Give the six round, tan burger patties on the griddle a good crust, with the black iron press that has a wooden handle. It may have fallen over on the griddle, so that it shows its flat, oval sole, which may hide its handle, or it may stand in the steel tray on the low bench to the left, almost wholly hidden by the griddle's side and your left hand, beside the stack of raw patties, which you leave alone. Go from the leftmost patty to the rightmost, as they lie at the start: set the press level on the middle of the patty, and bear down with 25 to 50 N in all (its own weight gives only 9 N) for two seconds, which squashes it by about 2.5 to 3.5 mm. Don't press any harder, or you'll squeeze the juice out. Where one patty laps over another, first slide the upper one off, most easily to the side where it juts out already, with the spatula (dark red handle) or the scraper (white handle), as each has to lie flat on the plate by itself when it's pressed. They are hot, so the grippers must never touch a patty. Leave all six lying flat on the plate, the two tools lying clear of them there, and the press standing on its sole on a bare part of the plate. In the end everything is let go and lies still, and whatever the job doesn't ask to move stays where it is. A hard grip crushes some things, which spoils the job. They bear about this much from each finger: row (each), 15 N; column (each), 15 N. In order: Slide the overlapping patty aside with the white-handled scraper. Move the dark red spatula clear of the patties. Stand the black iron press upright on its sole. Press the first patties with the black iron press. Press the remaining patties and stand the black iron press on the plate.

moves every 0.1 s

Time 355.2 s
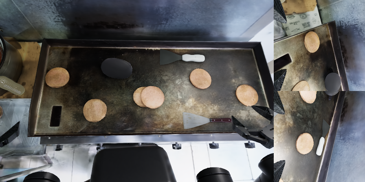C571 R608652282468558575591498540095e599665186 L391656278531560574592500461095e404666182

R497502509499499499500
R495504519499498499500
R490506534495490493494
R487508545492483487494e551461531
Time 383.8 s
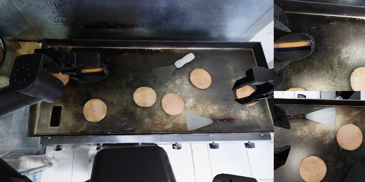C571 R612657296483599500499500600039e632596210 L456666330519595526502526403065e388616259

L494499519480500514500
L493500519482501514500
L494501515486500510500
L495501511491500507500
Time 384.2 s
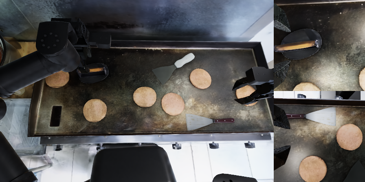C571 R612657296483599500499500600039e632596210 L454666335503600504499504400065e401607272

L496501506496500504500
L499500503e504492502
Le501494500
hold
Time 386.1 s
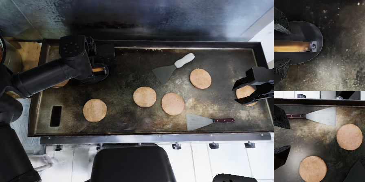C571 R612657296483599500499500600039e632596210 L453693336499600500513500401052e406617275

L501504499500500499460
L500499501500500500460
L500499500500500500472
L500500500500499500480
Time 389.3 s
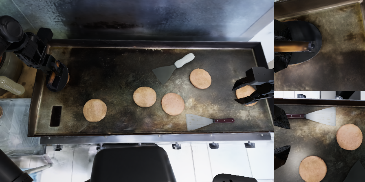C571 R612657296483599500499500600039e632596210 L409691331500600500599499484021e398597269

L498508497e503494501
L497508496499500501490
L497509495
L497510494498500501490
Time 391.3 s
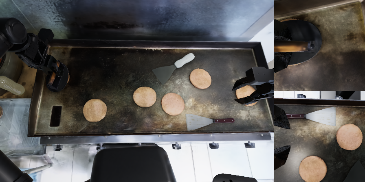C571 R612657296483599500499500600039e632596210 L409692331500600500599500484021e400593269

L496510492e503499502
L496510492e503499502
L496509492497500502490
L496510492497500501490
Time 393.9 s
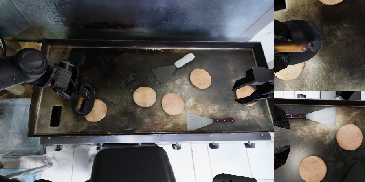C571 R612657296483599500499500600039e632596210 L450682296500600500599500484021e394577256

L547505464
L529516478
L513525489
L503522498e499518510
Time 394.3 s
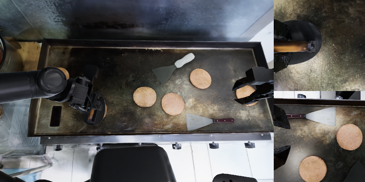C571 R612657296483599500499500600039e632596210 L460688289500600501598500483021e397577260

L502514498e497517507
L502508499499500500490
L500504499
L499503499
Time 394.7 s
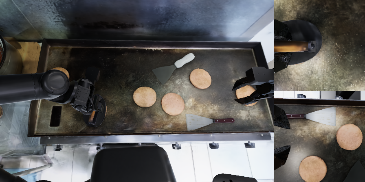C571 R612657296483599500499500600039e632596210 L460692287500600500598500482021e396581261

L499504498499500500490
L499504497
L499504497e496509501
L499505497e496510501
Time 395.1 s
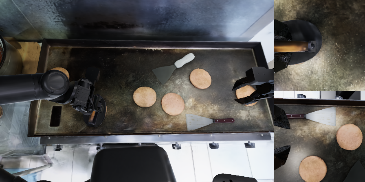C571 R612657296483599500499500600039e632596210 L460692287500600500598500482021e395582261

L499505496
L498505496
L498505496
L498505496
L498505496
L498505496
L498505496
L498505496
L498505496
L498505496
L498505496
L498505495
L498506495
L498506495498500501490
L498506494
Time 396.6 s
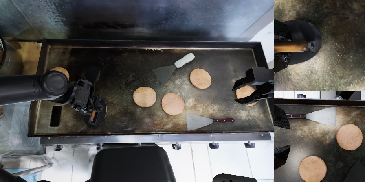C571 R612657296483599500499500600039e632596210 L460693287500600500598500482021e395583261

L498506494
L498506495
L498506495
L498506495
L498506495
L498506495
L498506495
L498506495
L498506495
L498506495
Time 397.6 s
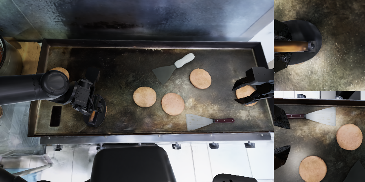C571 R612657296483599500499500600040e632596210 L460693287500600500598500482021e395583261

L498506495
L498506495
L498506495
L498506495
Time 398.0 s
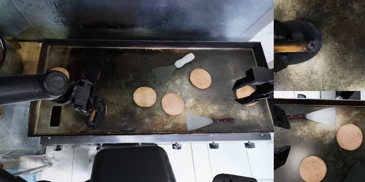C571 R612657296483599500499500600040e632596210 L460693287500600500598500482021e395583261

L498506495
L498506495
L498506495
L498506495
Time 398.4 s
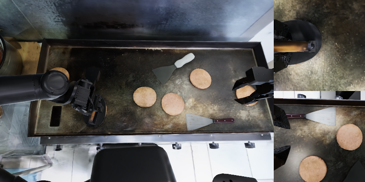C571 R612657296483599500499500600040e632596210 L460693287500600500598500482021e395583261

L498506495
L498506495
L499499499499500500490
L501492504501500499490
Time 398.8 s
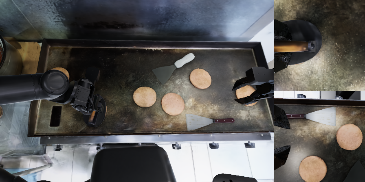C571 R612657296483599500499500600040e632596210 L460692287500600499598500482021e395582261

L504477504
L507463504
L530469514502503500490e517492512
L550482522502506500490e533502531
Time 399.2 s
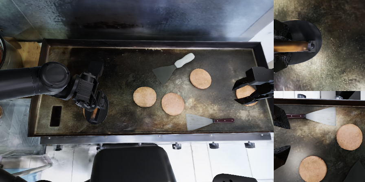C571 R612657296483599500499500600040e632596210 L467682290499600500598501480021e399581263

L563493520501507499490
L563497519500507499490
L567500517499506497490
L567500516499507497490
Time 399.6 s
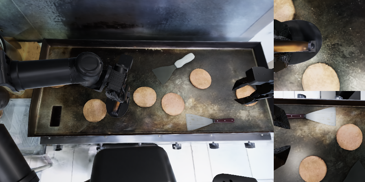C571 R612657296483599500499500600040e632596210 L492681297499600500595501470021e415595278

L564499517499507498490
L563498519500506499490
L560503517500506499490
L555507516500506499490
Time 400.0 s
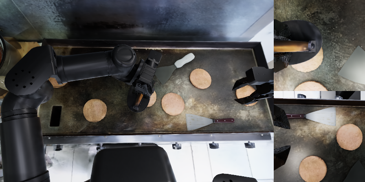C571 R612657296483599500499500600040e632596210 L517683303499600500592501461021e438603285

L533516511
L514522505e514521501
L502520502e502520501
L503512499
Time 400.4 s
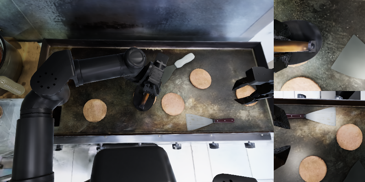C571 R612657296483599500499500600040e632596210 L522691305499600500591501459021e446609286

L503505498
L501504498
L500505497499500500490
L499506497
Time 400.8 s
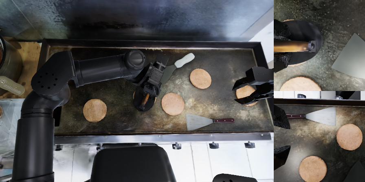C571 R612657296483599500499500600040e632596210 L522692305500600500591500459021e446610286

L499506497
L499507496
L499507496
L498507496
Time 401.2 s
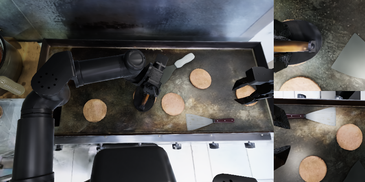C571 R612657296483599500499500600040e632596210 L522693305500600500591500459021e446611286

L498508496498500501490
L498508495
L498508496
L498508496
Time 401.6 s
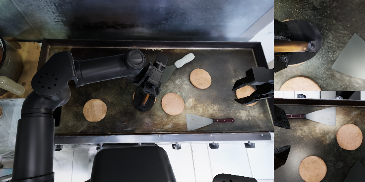C571 R612657296483599500499500600040e632596210 L522693305500600500591500460021e446611286

L498507496
L498507496
L498508496
L498508496
L498507496
L498507496
L498508495
L498509495
L497509495
L497510495
L497510495
L497510495
L497510495
L497510495
L497510495
L497510495
L497510495
L497510495
L497510495
L497510495
L497510495
L497510495
L497510495
L497510495
L497510495
L497510495
L497510495
L497510495
L497510495
L497510495
L499504497
L502499500500500500490
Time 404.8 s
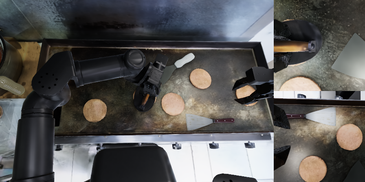C571 R612657296483599500499500600040e632596210 L522693305500600500591500460021e446611286

L501500500500500500532
L501501499500500500532
L500501499500500500528
L500501500500500500512
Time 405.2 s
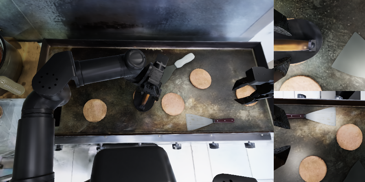C571 R612657296483599500499500600040e632596210 L523692304500600499591500459050e446611286

hold
hold
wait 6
L500490500
L500480499
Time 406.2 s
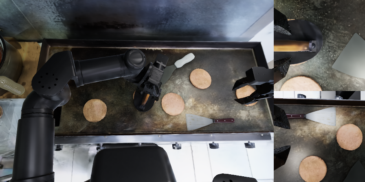C571 R612657296483599500499500600040e632596210 L522691304500600499592500460052e445610286

L502465501501500493500
L502455502502500487500
L500453503502499481500
L502455501501500478500
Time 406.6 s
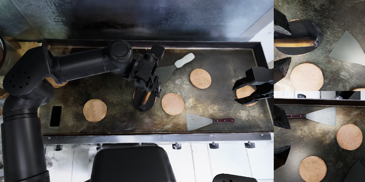C571 R612657296483599500499500600040e632596210 L524674304521598500589481460052e434605285

L499467502501500484500
L499478500501500489500e477509494
L500490499500500494500e488509497
L500497499
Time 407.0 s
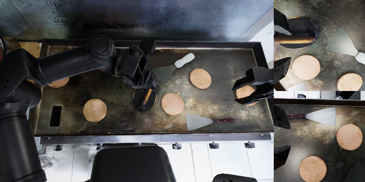C571 R612657296483599500499500600040e632596210 L523667305534594500586469460052e424607283

hold
hold
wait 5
L492494500501501500500
L485488500
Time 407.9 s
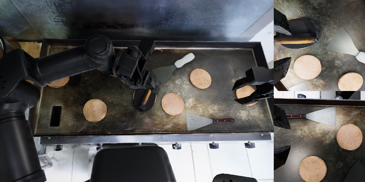C571 R612657296483599500499500600040e632596210 L522666304534594500586469459052e423607283

L467488500502505502500
L452491499504510504500
L441493500505510505500
L438494499505510505500
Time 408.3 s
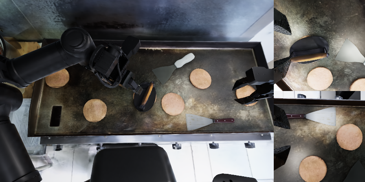C571 R612657296483599500499500600040e632596210 L501663304529596500581476446052e411603278

L436494500505510504500
L437494500505510504500
L437494499505510504500e472482477
L437493499504510504500e474482477
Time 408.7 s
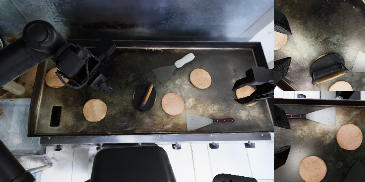C571 R612657296483599500499500600040e632596210 L478661303525597502573482434052e400600271

L434492501505509505500
L437494500505509504500
L438494499504510504500
L425489498506513506500e470456446
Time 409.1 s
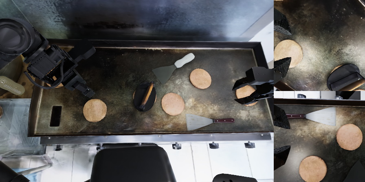C571 R612657296483599500499500600040e632596210 L456661304521598504564490424052e391593261

L414487498506513507500e465469438
L408485496506514507500e461484432
L418484495505513506500e465492436
L430483494505512505500e470497442
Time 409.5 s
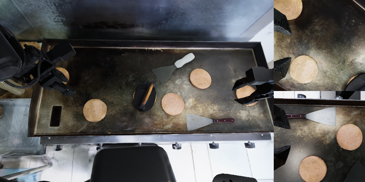C571 R612657296483599500499500600040e632596210 L437660306516598508558497418052e383588249

L451484492503510504500e478500456
L471489491501507502500e487501472
L490495494501503501500e495501487
L498499498
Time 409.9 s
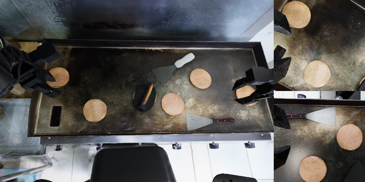C571 R612657296483599500499500600040e632596210 L427657304515599509551500414052e378588239

hold
hold
hold
R496502501500498501500e500503503
R483508505499494502500e501510511
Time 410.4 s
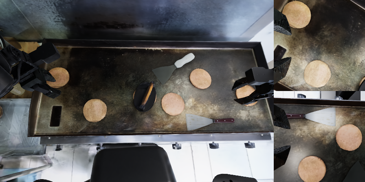C571 R611657296482598499497500600040e632597212 L427657304515599509551500414052e378588239

R465514512499490503500e501520523
R445518517500484505500e499527534
R428518518501478505500e494530544
R416514519502474504500e488529554
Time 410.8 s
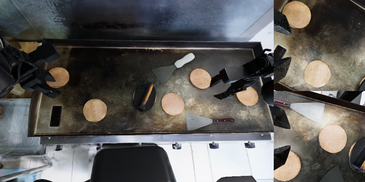C571 R593664302478598495477500597040e632606223 L427657304515599509551500414052e378588239

R407510516502470502500e480526562
R402505510504468500500e472519566
R403498505506467497500e465510565
R410494499507467495500e459502562
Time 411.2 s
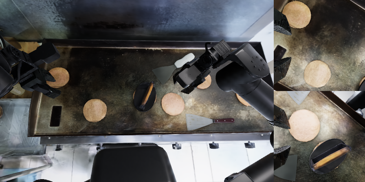C571 R551667308484598491434496575040e620614251 L427657304515599509551500414052e378588239

R419493494508469493500e456495555
R432493491509472492500e457490546
R446493489508476493500e461487536
R462494491506483494500e470488525
